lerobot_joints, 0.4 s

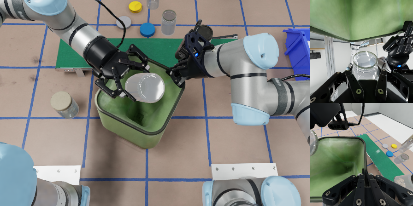R joints 93 -113 132 -130 -57 -54, 373 -78 274, 29 54 -79, 89 -46 0, 6. L joints -94 -93 -98 -154 37 -7, 258 3 389, -64 -76 -14, 76 -65 9, 72. Camera 0 -5 926, 38 -3 -93, -2 -100 3
{"right_j1.pos": 93.0, "right_j2.pos": -112.7, "right_j3.pos": 131.6, "right_j4.pos": -130.5, "right_j5.pos": -57.3, "right_j6.pos": -54.2, "right_grip.pos": 7, "left_j1.pos": -94.4, "left_j2.pos": -93.0, "left_j3.pos": -97.9, "left_j4.pos": -153.9, "left_j5.pos": 36.8, "left_j6.pos": -6.7, "left_grip.pos": 82}

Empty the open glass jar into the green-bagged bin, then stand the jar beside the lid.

{"right_j1.pos": 93.0, "right_j2.pos": -112.7, "right_j3.pos": 131.6, "right_j4.pos": -130.5, "right_j5.pos": -57.3, "right_j6.pos": -54.2, "right_grip.pos": 0, "left_j1.pos": -94.4, "left_j2.pos": -93.3, "left_j3.pos": -97.6, "left_j4.pos": -154.1, "left_j5.pos": 37.0, "left_j6.pos": -6.9, "left_grip.pos": 36}
